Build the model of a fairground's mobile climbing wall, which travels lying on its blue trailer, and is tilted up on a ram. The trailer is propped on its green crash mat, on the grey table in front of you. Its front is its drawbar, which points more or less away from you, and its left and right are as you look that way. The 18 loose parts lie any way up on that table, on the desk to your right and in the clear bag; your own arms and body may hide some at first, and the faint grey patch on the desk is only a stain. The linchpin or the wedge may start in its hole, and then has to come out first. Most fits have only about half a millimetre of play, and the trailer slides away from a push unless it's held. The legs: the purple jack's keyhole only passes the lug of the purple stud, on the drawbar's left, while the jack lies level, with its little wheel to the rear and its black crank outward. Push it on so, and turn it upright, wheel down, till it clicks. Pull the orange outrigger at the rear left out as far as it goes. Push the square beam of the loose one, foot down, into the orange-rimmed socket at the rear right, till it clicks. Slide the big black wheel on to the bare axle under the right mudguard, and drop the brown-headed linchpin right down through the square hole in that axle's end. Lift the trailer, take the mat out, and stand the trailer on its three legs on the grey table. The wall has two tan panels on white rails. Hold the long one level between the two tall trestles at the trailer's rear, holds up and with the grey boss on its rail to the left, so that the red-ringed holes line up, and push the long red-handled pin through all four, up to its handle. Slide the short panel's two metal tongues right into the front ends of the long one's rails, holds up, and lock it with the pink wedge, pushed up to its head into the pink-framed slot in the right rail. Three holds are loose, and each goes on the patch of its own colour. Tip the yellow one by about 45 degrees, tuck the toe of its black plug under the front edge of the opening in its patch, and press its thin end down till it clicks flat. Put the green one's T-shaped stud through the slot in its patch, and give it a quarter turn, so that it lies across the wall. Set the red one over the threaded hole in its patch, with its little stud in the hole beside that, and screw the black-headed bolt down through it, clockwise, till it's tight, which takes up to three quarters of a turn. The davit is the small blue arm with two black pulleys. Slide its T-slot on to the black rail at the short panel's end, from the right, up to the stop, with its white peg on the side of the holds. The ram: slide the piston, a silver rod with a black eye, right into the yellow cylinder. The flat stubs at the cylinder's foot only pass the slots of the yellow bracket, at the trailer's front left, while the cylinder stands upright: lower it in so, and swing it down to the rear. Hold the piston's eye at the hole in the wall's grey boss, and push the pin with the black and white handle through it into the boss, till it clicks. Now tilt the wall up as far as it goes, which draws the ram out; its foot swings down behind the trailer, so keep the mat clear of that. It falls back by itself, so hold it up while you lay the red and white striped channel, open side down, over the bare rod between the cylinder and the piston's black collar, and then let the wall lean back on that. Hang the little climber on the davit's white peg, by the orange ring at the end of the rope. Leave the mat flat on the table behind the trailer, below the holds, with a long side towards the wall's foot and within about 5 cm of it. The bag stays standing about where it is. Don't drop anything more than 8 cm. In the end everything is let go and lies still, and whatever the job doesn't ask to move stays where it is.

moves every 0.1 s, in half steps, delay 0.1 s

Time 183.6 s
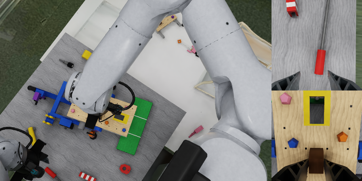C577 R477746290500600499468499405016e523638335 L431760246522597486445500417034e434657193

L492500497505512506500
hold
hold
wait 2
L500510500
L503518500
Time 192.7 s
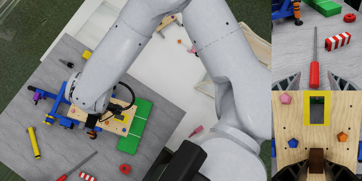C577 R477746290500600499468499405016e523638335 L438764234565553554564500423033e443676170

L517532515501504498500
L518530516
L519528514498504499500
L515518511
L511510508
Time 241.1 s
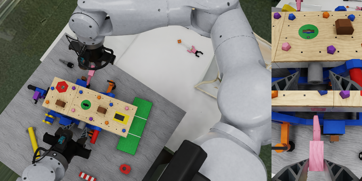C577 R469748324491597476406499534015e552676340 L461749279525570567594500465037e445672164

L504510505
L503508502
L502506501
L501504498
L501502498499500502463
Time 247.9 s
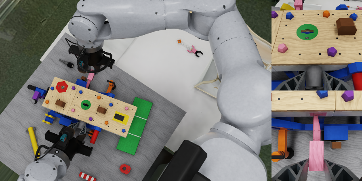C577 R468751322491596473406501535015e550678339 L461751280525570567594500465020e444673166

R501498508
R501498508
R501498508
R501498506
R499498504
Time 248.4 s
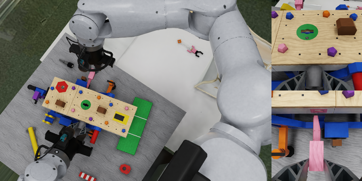C577 R469751323491596473406501535015e551678339 L461751280525570567594500465020e444673166

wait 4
R499500502493500503490
R498502499485500507490
R500506500484500505490
R502508501484500505490
R500506500490500503490
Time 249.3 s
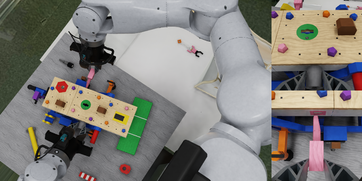C577 R468751323487592464406501534015e552679339 L461751280525570567594500465020e444673166

R502504501
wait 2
R498500496
R497500493
R496500492
R497500493
R497502493
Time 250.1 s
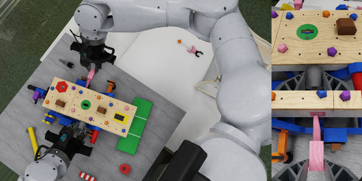C577 R468752322487591461406501534015e552680339 L461751280525570567594500465020e444673166

R496502492
R497502490
R499502492
R497502490
R496500492e496492502
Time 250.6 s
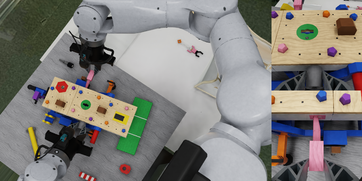C577 R468752321487591461406501535015e552680339 L461751280525570567594500465020e444673166

R497500490e496492502
R498500496
hold
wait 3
R497500493
R495500489
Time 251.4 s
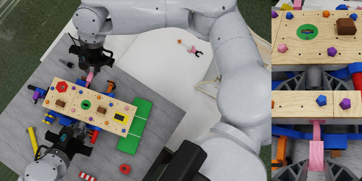C577 R467752320487591461406501535015e551679339 L461751280525570567594500465020e444673166

R495500486
R495500486
R497500488
R497500490
R497500490
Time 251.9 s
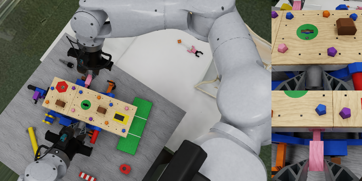C577 R466752317487591461406501535015e550679339 L461751280525570567594500465020e444673166

R497500490
R497500490
R497500490
R497500493
R497502493
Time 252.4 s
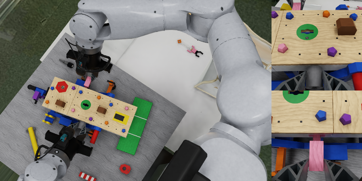C577 R465752316487591461406501535015e550680338 L461751280525570567594500465020e444673166

R497502493
R499500492
R499502492
R497502493
R497502493
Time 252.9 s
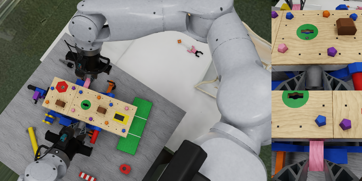C577 R465752314487591461406501535015e550680338 L461751280525570567594500465020e444673166

R499500492
R497500490
R499500492
R499500492
R499500492
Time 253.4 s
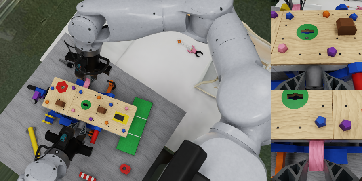C577 R465752314487591462406501535015e549680338 L461751280525570567594500465020e444673166

R499500492
R499500492
R499500492
R499500492
R499500492
R499500492
R499500492
R499500492
R499502492
R499500492
R499500494499500502514
R501502496499500502508
R501502498498500499505
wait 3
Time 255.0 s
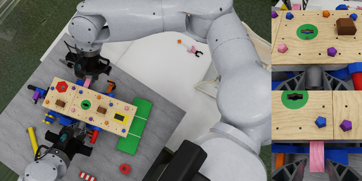C577 R465752314487591461406501535023e550680338 L461751280525570567594500465020e444673166

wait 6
R503484507
R503470512
R524460522502494504505
R544458527504486505505
R593478528510470507507
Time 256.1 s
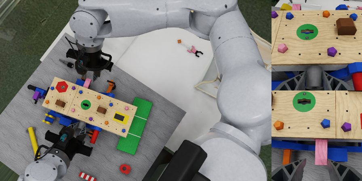C577 R468746316487591460405500531026e553677340 L461751280525570567594500465020e444673166

R628494524515456511500
R640506522514456508505
R631508521514460505500
R601506517510470503500
R578504512508478503500
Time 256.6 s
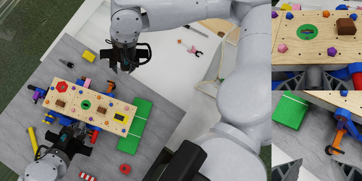C577 R498744320494594467401490491034e575668342 L461751280525570567594500465020e444673166

R540504507503490502500
R518504503
R504502501
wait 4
Re500500500
R501502498e501502498
R498504496500498503500e502504497
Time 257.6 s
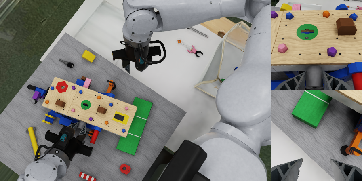C577 R503745321494594468401489487034e581664341 L461751280525570567594500465020e444673166

R496504495e505508496
R496506492499498504500e506510495
R495508489498498506500e509512494
R497510488497498508500e510514493
R498512486497496508500e513514492
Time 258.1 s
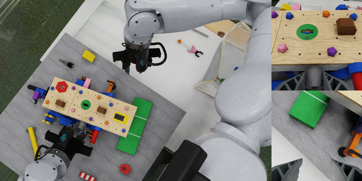C577 R502746320491594467402485485034e583666340 L461751280525570567594500465020e444673166

R499514484499496509500e514516491
R499514484499498509500e517516487
R502514484496498509500e519518487
R503514485497498510500e521516485
R507514487499500509500e525516483
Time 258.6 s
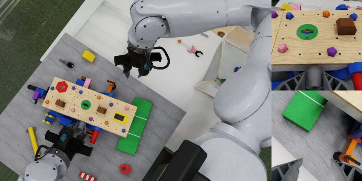C577 R501749318483592466404476483034e587670338 L461751280525570567594500465020e444673166

R511514488499498509500e526514482
R511514491499498509500e528512481
R515514493499500509500e530510479
R518514496500500510500e534508477
R524514498501500508500e536504477
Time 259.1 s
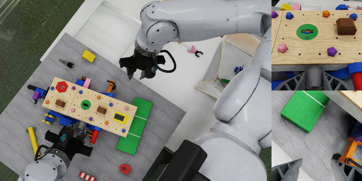C577 R503751317474591466407467482034e593672333 L461751280525570567594500465020e444673166

R530514499503500507500e536500477
R533512502504500505500e536496477
R536512504504498505500e536492477
R540510507505498504500e536488477
R545510510506498502500e536484477
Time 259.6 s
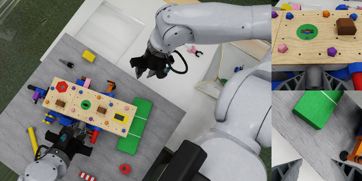C577 R510753319468590470410461479034e602671328 L461751280525570567594500465020e444673166

R547508510506496502500e534480477
R552506510506496499500e534476477
R553504511507496497500e531472481
R553502511510494497500e528468481
R555500510510492497500e526464484
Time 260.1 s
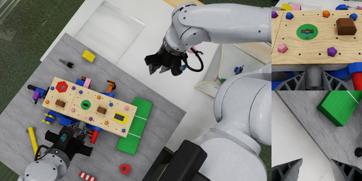C577 R520754323468591475412462472034e610665323 L461751280525570567594500465020e444673166

R555498510508490496500e523462485
R556498511507488493500e518462488
R553496509507488493500e514460491
R551494508507488493500e513458492
R551494505509486491500e509458494
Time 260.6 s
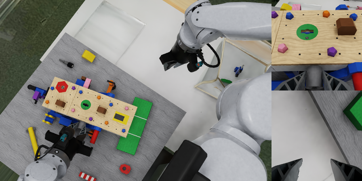C577 R532752327473594480414467460034e615656320 L461751280525570567594500465020e444673166

R548494502507484490500e505458496
R544492500504484491500e501460498
R540492502504484491500e500460500
R539492501504484491500e497462500
R536492499504484491500e496464502
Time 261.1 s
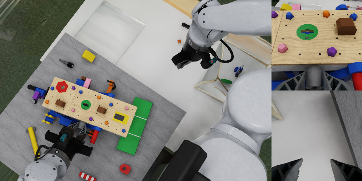C577 R543749328483597482420476445034e615645320 L461751280525570567594500465020e444673166

R531492498504484491500e495466504
R528492496503484492500e492470504
R525492496500484493500e492472504
R524492498500486493500e492476504
R518494498502488494500e492480504
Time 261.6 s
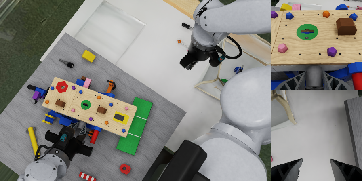C577 R548747327491598482427481434034e614638321 L461751280525570567594500465020e444673166

R517496497502490494500e492482504
R515496496501492496500e492484504
R512496497501492496500e495488504
R508498499501494496500e496492502
R504498501e497496500
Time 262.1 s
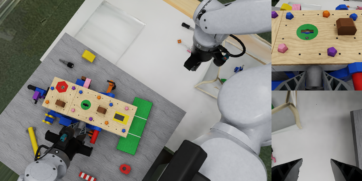C577 R551746326496598482432484429034e612634322 L461751280525570567594500465020e444673166

Re500498500
hold
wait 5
R524500505504492501500
R546502508506482502500
R580502509509474501500
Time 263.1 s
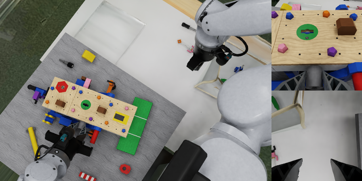C577 R556746327497599485438486423034e613630318 L461751280525570567594500465020e444673166

R602502512513468502500
R625502511513466502500e505418442
R637502512513462502500e489412450
R626516507511468495500
R596530503508476496500
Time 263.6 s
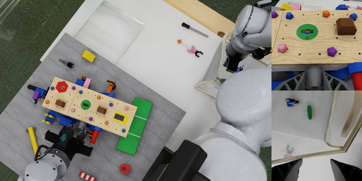C577 R583748332497600497469497405034e615619310 L461751280525570567594500465020e444673166

R547552497503486500500
R517570493498494499500
R496580492497494500500
R494582495497494500500
R494580495
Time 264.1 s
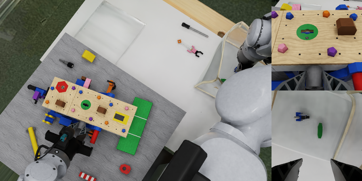C577 R590762332498600499477499403034e613625316 L461751280525570567594500465020e444673166

R494580495499496502500
R494580495500494500500
R492580494498494499500
R489574495
R491568496497496498500
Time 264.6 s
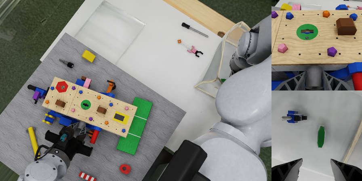C577 R589781332498600499480499402034e607640328 L461751280525570567594500465020e444673166

R492552497
R491540496
R496522495
R499508494
hold
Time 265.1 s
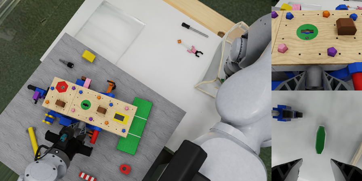C577 R588791331499600498482498402034e601650333 L461751280525570567594500465020e444673166

hold
R504510498
R505520496500504503500
R509534494502508504500
R513542492503508507500
R514542488503508507500
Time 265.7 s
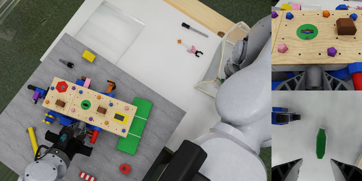C577 R589796331495600500476499403034e599654334 L461751280525570567594500465020e444673166

R514538488502508504500
R510528490502504504500
R507520493
R507512493500502500500
R502508497
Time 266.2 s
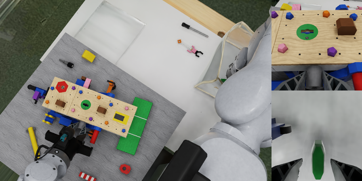C577 R591802330492600502472500404034e595660336 L461751280525570567594500465020e444673166

R501504498
hold
R501502498499500502466
R501502498499500502466
R501502498500500500481
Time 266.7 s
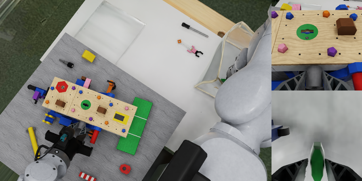C577 R591803330492600502472500404015e595660336 L461751280525570567594500465020e444673166

R498500499500500500485
R498500499500500500485
R498500499500500500485
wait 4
R496486502500496497490
R491472506497492493490
R482450514496490492490
R477436518494486491490
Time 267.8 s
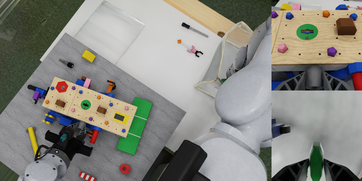C577 R591798329497600498478498402016e598655334 L461751280525570567594500465020e444673166

R484422518500494497490
R491414516
R506412509
R506412509503506502490
R504410508503506502490
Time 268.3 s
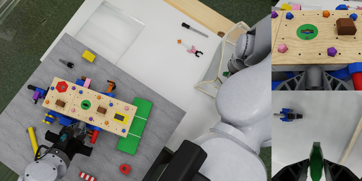C577 R588780330498600497481497402016e607640327 L461751280525570567594500465020e444673166

R503410507502506501490
R504410508502506501490
R507412507502506501490
R507412507503508500490
R507410507503508500490
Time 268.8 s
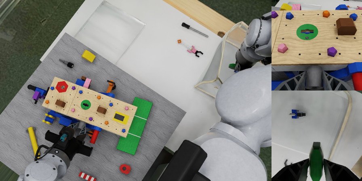C577 R588756331497600497476497403016e614621312 L461751280525570567594500465020e444673166

R489416509503504502490
R473420510505502504490
R423434511509502511490
R383446514512502518490
R357456513509498521490
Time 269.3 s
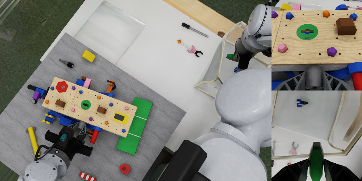C577 R577739332491600501473499404016e616612302 L461751280525570567594500465020e444673166

R356460512508498520490
R349468504504500518490
R347472500504502515490
R341478494501500516490
R339482490498500513490e453582606
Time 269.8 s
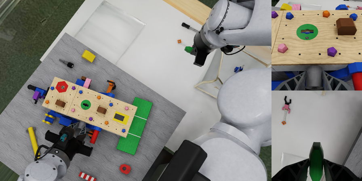C577 R543731334479597507469500405016e616625310 L461751280525570567594500465020e444673166

R342488479497500510490e428586613
R349494467497500508490
R354498446495498504490
R356500433494496501490
R358506417494496498490
